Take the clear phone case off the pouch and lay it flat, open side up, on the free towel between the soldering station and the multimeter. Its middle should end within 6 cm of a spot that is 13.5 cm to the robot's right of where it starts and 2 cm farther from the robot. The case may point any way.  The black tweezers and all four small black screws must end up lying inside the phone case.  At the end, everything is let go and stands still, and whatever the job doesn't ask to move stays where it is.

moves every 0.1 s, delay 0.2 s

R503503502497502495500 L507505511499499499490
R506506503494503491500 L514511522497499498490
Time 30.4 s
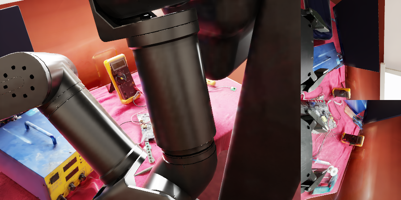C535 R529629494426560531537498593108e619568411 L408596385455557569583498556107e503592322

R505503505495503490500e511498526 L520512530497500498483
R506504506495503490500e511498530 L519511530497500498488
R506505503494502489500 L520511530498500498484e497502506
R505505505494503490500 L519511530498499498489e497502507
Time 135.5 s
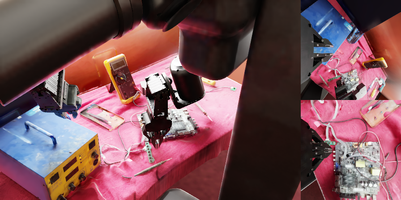C535 R500669422500600500597500524000e554581475 L441622405498586550600500504019e436542302

hold
R500499499500500500514
R500498499500499500509
R500499498499499500507
R500499498
hold
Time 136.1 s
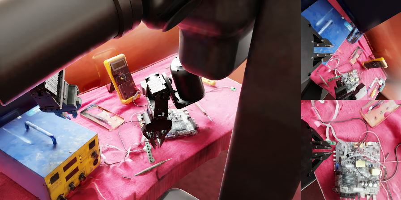C535 R500669421500600500597500525008e554581475 L441622405498586550600500504019e436542302

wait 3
R500500500
R500501500
R500502500
R501502500
R501502500
R501502499
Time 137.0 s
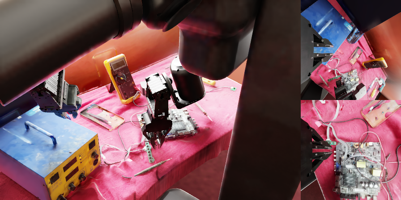C535 R500669422500600499597501525008e554581475 L441622405498586550600500504019e436542302

R501502499
R500502499e494499501
R500502499e494498501
R500500500
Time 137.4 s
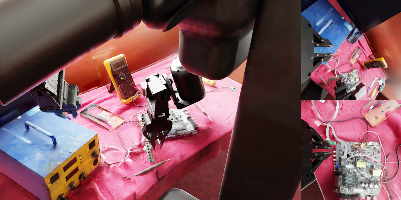C535 R501670422500600499597500524008e554581475 L441622405498586550600500504019e436542302

R500500500
hold
hold
hold
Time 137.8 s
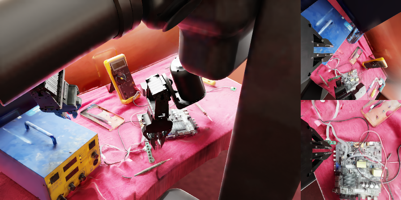C535 R501670422500600499597500525008e553581475 L441622405498586550600500504019e436542302

R500500500500500500491
R500500500500500500491
R500500500500500500495
R500500500500500500495
R500500500500500500495
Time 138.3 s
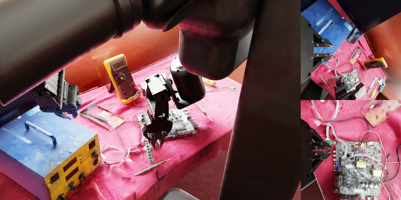C535 R501670422500600499597500525005e553580476 L441622405498586550600500504019e436542302

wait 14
R500478500
R500456500
R497468500
R498490500
hold
hold
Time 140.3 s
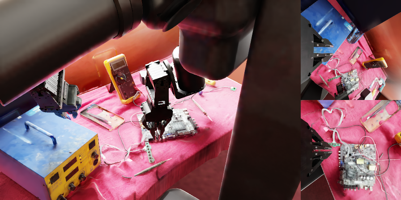C535 R500659421500600499597501525005e552578479 L441622405498586550600500504020e436542302

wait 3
R498487503
R496474504
R488471509500497501495
R483474514500493501495
R477482521500489501495e483474522
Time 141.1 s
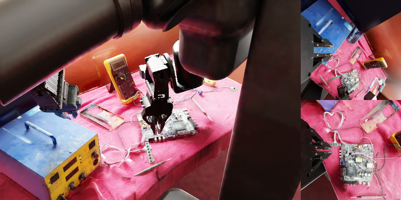C535 R499651423500600499596500526005e550574482 L441622405498586550600500504020e436542302

R474489523500487501495e481471521
R472494527502487501495
R472497527502488501495
R472498526501488501495
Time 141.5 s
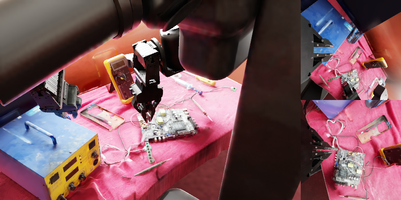C535 R491646430501600499590500543005e545566489 L441622405498586550600500504020e436542302

R472499526500488501495
R473499526501489501495
R473499527501489500495
R472499524500488500495
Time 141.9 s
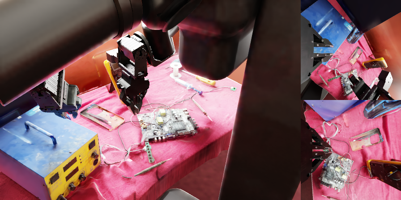C535 R482646439500600499582500557005e541559492 L441622405498586550600500504020e436542302

R471499525501488501495
R473503523501486501495
R475508522501485500495
R480517519501490500495
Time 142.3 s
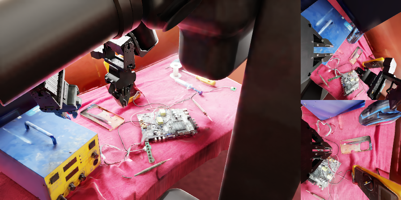C535 R471647448500600499570500571005e534553493 L441622405498586550600500504020e436542302

R483524515501495500495
R492528507
R497525502
R501522499e499515490
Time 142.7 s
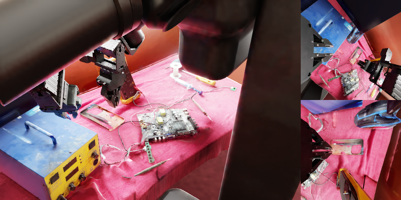C535 R463654456500600500561500580005e527552489 L441622405498586550600500504020e436542302

R501513498e501511494
R501510496
R499510497
R500511497
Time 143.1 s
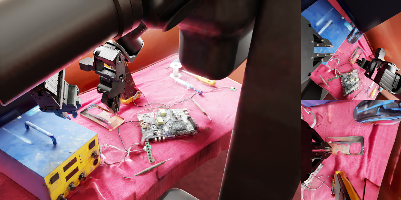C535 R463662456500600501560499580005e525557485 L441622405498586550600500504020e436542302

R501510497
R501508497
R501507497
R501506497
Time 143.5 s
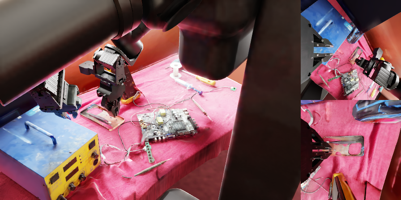C535 R463665456500600501561499580005e525558484 L441622405498586550600500504020e436542302

R500506497
R500506498e502507496
R501504497e503507497
R501502496
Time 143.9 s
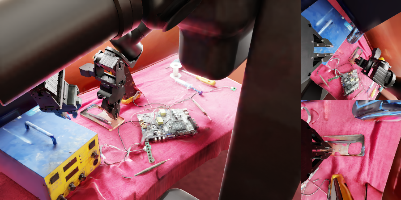C535 R462667456500600501560499580005e524559482 L441622405498586550600500504020e436542302

hold
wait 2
R500500499499500500514
R500500500499500500513
R500500500500500500510
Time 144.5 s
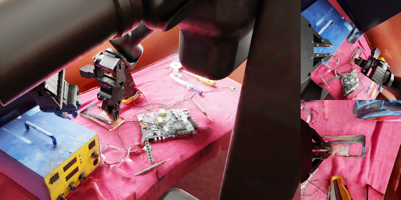C535 R463668456500600500560499580006e525561482 L441622405498586550600500504020e436542302

hold
hold
hold
hold
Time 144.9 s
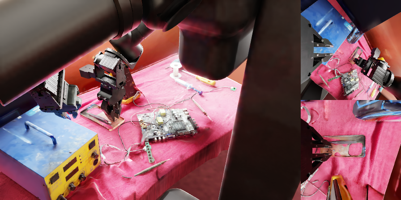C535 R463668456500600500560500580016e525560482 L441622405498586550600500504020e436542302

R500489500
R500478500
R500471499500500501505
R502471498500500501505
R505473495500500501518
R507474493500500501516
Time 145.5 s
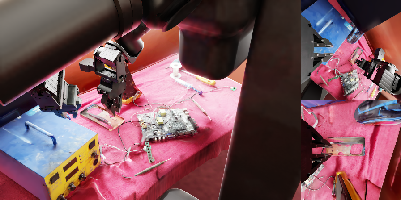C535 R464660455501600500560499580019e528558486 L441622405498586550600500504020e436542302

R510476491499500501524e517500510
R511476491499500500517e517501509
R506487493499500500510
R501495497
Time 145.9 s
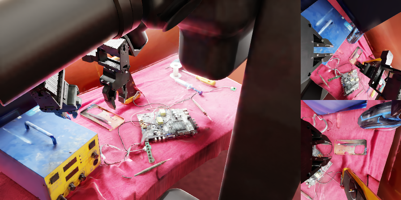C535 R468649452500600500560499580043e533556491 L441622405498586550600500504020e436542302

R500500500
hold
hold
hold
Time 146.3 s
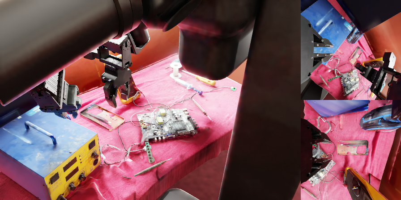C535 R469647451500600500560500580049e535556492 L441622405498586550600500504020e436542302

hold
hold
hold
hold
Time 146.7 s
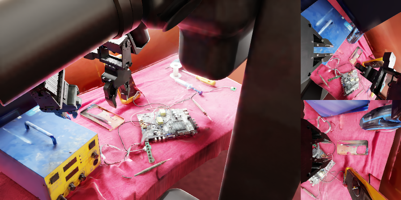C535 R469647451500600500560500580049e535556492 L441622405498586550600500504020e436542302

hold
hold
hold
hold
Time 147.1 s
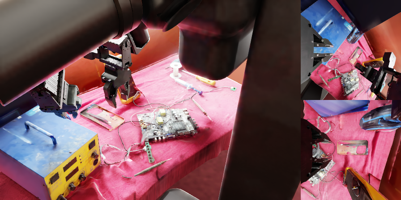C535 R469647451500600500560500580049e535556492 L441622405498586550600500504020e436542302

hold
hold
hold
hold
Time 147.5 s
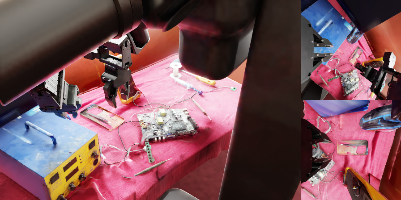C535 R469647451500600500560500580049e535556492 L441622405498586550600500504020e436542302

done
